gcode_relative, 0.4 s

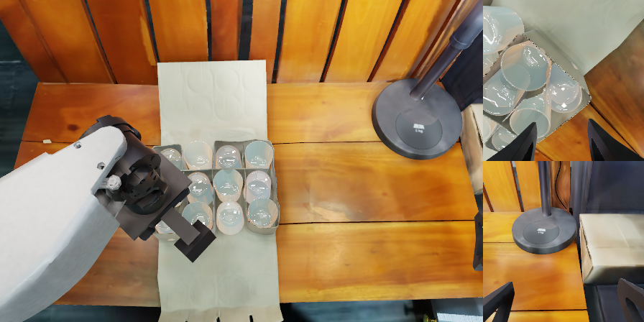R 441 -246 134, 93 -1 -37, -1 -100 1, 89. L 470 269 118, 0 0 -100, -73 69 -1, 43. Camera 327 155 693, 36 -2 -93, -2 -100 1

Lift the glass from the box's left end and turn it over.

T2 G91 G1 X0.2 Y-0.7 Z-8.0 A0.0 B0.0 C0.1 S43.2
